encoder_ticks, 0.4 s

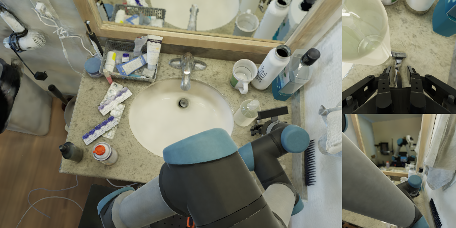R joints -238 -59 116 -159 -70 -75, 487 -377 32, 38 2 -92, 29 -95 10, 32. Camera 186 -56 1014, 30 3 -95, 11 -99 0
-664,1380,3367,244,1248,1197,32

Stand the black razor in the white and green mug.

-664,1383,3367,240,1248,1198,0
